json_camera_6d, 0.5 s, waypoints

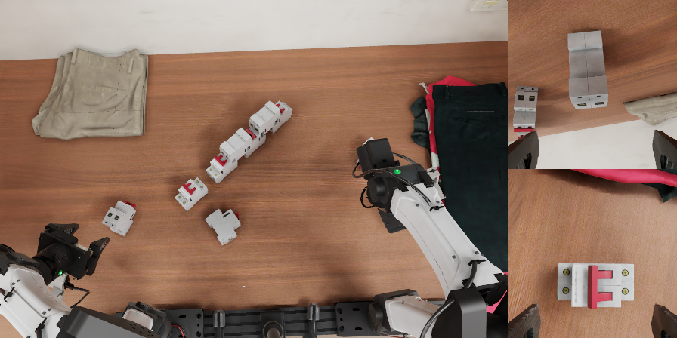R 325 82 821, 49 20 85, 25 90 -36, 71. L -352 142 786, 22 -29 93, -91 -41 9, 71. Camera 904, -1 -36 -93
{"right": {"position": [0.325, 0.082, 0.821], "rotation": [0.836, -0.389, -0.387, 0.251, 0.898, -0.361], "gripper": 0.071}, "left": {"position": [-0.352, 0.142, 0.786], "rotation": [-0.351, 0.866, 0.357, -0.909, -0.406, 0.092], "gripper": 0.071}}

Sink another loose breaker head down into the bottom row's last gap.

{"right": {"position": [0.325, 0.082, 0.821], "rotation": [0.836, -0.388, -0.387, 0.250, 0.898, -0.361], "gripper": 0.070}, "left": {"position": [-0.331, 0.132, 0.872], "rotation": [-0.252, 0.850, 0.463, -0.924, -0.354, 0.147], "gripper": 0.070}}
